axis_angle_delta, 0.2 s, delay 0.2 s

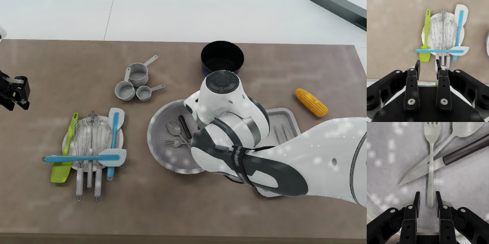R 434 -73 50, -1 2 -100, 100 -7 -1, 28. L 417 395 311, 0 0 -100, 7 -100 0, 33. Camera 143 -4 790, 45 1 -89, 3 -100 0

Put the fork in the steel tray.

right position: 0.6 0.2 -0.3; rotation: -0.85 -0.52 0.10 1.5
left position: 0.0 0.0 0.0; gripper: 3.3
